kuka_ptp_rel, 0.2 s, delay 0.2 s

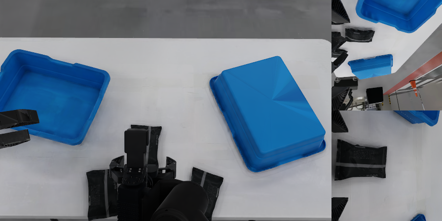R joints -6 -1 40 -109 -53 49 -71, 400 45 56, 63 1 -78, 2 -100 1, 107. L joints 21 74 12 -105 129 51 -5, 403 258 232, 45 -78 -44, -1 -49 87, 107. Camera 129 -21 845, 46 2 -89, 5 -100 0

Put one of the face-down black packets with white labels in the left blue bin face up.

R: PTP_REL {A1 -0.69, A2 -0.86, A3 0.80, A4 0.08, A5 -0.97, A6 -0.82, A7 -0.54}
R: GRIP(106.1)
L: PTP_REL {A1 0.17, A2 0.03, A3 0.17, A4 -0.08, A5 0.02, A6 -0.06, A7 -0.01}
L: GRIP(106.5)
